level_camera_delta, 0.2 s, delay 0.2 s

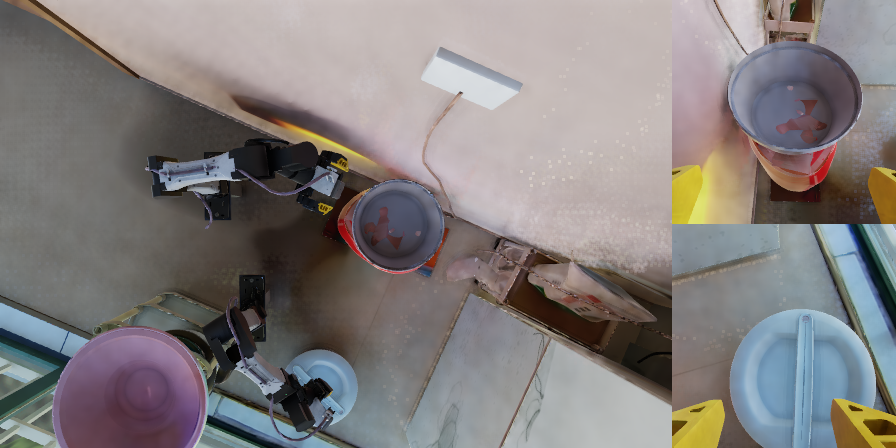R -33 1623 -554, 47 80 -38, -64 1 -77, 57. L 11 1330 72, 74 59 -32, -39 -1 -92, 93. Camera 1997, 1 100 -1, 100 -1 0

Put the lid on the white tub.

R475536495504505505501 L500500500500500500501
